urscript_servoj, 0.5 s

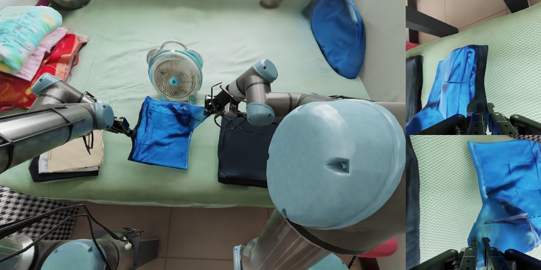R joints 90 -70 115 -139 -56 7, 538 -8 133, 5 56 -82, 9 82 57, 11. L joints 93 -77 124 -130 -124 12, 433 302 124, -6 -56 -83, 9 82 -56, 9. Camera 80 -8 799, 47 2 -88, 4 -100 0
servoj([1.5658, -1.2197, 2.0033, -2.4188, -0.9752, 0.1255]) # right
rq_move(222) # right
servoj([1.6305, -1.3516, 2.1657, -2.2613, -2.1592, 0.2099]) # left
rq_move(229) # left

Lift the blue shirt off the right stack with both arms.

servoj([1.6342, -1.0065, 2.0150, -2.6935, -0.9814, 0.2095]) # right
rq_move(255) # right
servoj([1.7075, -1.1358, 2.1771, -2.4396, -2.1483, 0.3017]) # left
rq_move(255) # left
